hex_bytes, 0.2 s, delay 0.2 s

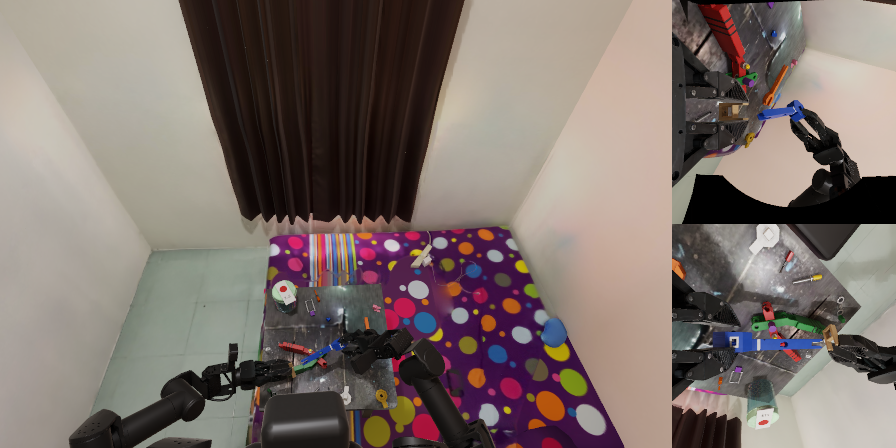R 51 1167 450, -60 76 25, -44 -57 70, 27. L -135 1203 380, 95 18 23, 29 -42 -86, 25. Camera 1335, 2 76 65, 100 -2 0

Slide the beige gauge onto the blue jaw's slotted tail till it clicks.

800800800800800800FFF8588058067A1893625FFF
